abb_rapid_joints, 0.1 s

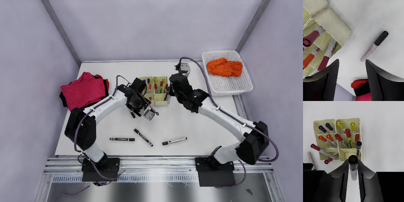R joints 42 81 72 -25 29 29, 347 -81 253, 86 13 -49, 5 -98 -17, 14. L joints -35 95 73 -50 5 95, 317 108 121, 20 -25 -95, -73 61 -32, 48. Camera -160 16 970, 51 1 -86, 0 -100 -2
T_ROB_R: MoveAbsJ [41.7,81.5,71.5,-24.7,29.3,28.9], vmax, fine, tool0;
T_ROB_R: g_MoveTo 14.0;
T_ROB_L: MoveAbsJ [-34.9,95.1,72.5,-49.7,4.9,95.5], vmax, fine, tool0;
T_ROB_L: g_MoveTo 47.6;

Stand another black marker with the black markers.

T_ROB_R: MoveAbsJ [44.9,81.1,62.9,4.9,39.8,14.2], vmax, fine, tool0;
T_ROB_R: g_MoveTo 0.0;
T_ROB_L: MoveAbsJ [-39.0,98.4,63.0,-50.6,-8.3,112.2], vmax, fine, tool0;
T_ROB_L: g_MoveTo 47.7;
